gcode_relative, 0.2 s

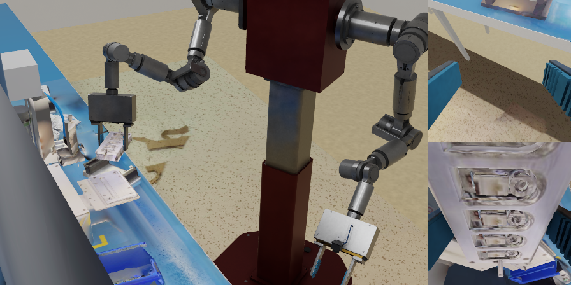R 403 -409 189, 26 16 -95, -39 92 5, 73. L 469 381 99, 76 2 -65, 0 -100 -3, 74. Base. Camera 1562 780 1186, -70 -49 -52, -57 82 0

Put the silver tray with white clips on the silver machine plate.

T1 G91 G1 X19.2 Y29.9 Z-0.5 A0.0 B1.0 C-15.8 S61.7
